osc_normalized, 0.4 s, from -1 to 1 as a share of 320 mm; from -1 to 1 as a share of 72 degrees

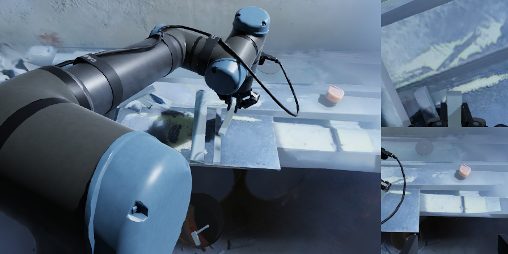R 379 -360 421, 47 -1 -88, -1 -100 1, 88. L 568 -95 95, 2 0 -100, -38 -92 0, 18. Camera 73 -2 762, 53 4 -85, 5 -100 -2

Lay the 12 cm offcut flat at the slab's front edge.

[0.000, 0.000, 0.000, 0.000, 0.000, 0.000, -1.00, -0.127, -0.191, -0.018, -0.001, 0.004, 0.162, 1.00]
